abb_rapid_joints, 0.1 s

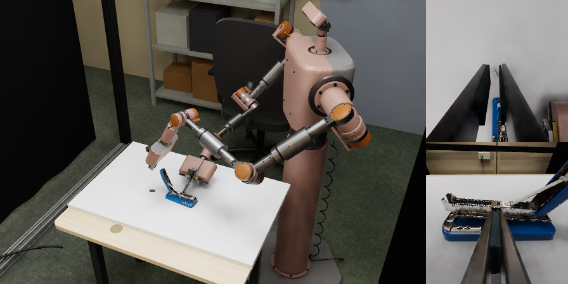R joints 131 -93 -144 -53 75 19 -48, 543 127 25, 51 79 -34, 84 -54 1, 0. L joints -143 -91 147 -70 -34 76 -19, 672 91 140, 37 -26 -89, -57 -82 0, 9. Camera 586 1622 1294, -9 -82 -56, -99 11 0
T_ROB_R: MoveAbsJ [131.4,-92.6,-144.2,-53.3,75.5,18.9,-47.8], vmax, fine, tool0;
T_ROB_R: g_MoveTo 0.0;
T_ROB_L: MoveAbsJ [-142.7,-90.7,147.1,-69.8,-34.2,76.3,-19.5], vmax, fine, tool0;
T_ROB_L: g_MoveTo 8.7;

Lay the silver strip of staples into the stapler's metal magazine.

T_ROB_R: MoveAbsJ [131.4,-92.6,-143.5,-53.5,73.6,20.2,-46.4], vmax, fine, tool0;
T_ROB_L: MoveAbsJ [-142.1,-90.4,147.3,-70.4,-33.8,76.1,-19.9], vmax, fine, tool0;
T_ROB_L: g_MoveTo 48.7;
